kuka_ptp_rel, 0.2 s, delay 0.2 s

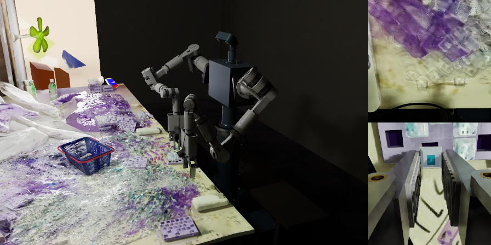R joints -19 99 27 -79 63 94 17, 288 12 50, 0 1 -100, 96 -27 -1, 15. L joints 44 93 -99 -108 -22 149 -29, 371 427 110, -1 -1 -100, 0 -100 1, 81. Camera 848 1679 841, -32 -88 -34, -94 34 0

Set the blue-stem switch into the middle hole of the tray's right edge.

R: PTP_REL {A1 0.01, A2 0.07, A3 0.00, A4 0.25, A5 -0.02, A6 -0.09, A7 -0.24}
R: GRIP(13.3)
